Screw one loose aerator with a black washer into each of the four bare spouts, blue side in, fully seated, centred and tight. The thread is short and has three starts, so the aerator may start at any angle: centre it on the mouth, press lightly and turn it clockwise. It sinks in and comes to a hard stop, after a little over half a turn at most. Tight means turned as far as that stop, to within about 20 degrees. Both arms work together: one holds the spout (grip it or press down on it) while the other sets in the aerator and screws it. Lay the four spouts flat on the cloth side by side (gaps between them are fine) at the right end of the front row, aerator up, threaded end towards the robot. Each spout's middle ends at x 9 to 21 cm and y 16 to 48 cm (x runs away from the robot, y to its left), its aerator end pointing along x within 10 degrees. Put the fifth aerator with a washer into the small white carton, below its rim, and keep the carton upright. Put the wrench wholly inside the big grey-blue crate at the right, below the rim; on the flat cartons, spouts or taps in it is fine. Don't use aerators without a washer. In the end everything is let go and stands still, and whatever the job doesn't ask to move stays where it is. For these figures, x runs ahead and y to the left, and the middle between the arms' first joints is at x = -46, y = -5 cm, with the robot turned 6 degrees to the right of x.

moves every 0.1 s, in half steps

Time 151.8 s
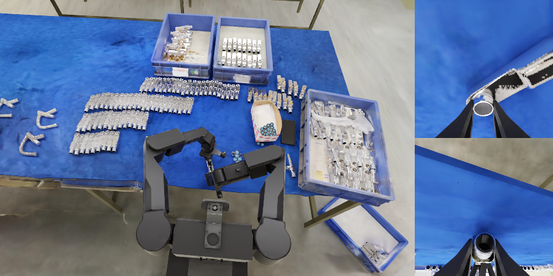C559 R510802368487587547403499475024e575722361 L504801395501600492455493411022e447716371

R502502502500500500493 L508500499498532496500
R502502502500500500493 L508500497498516496500
R502500502502500500493 L510500497e500510500
L506502498
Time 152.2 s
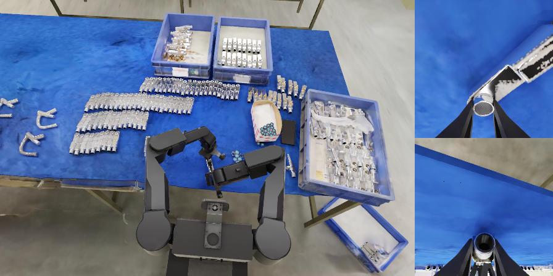C559 R510802369488587548403500475024e575722361 L504801395500600492445493417022e448717371

L506502498
L504502496
L504502496
L504502496
L504502496
L504502496
L504502496
L504502496
L504502496
hold
L500498500
L496494504
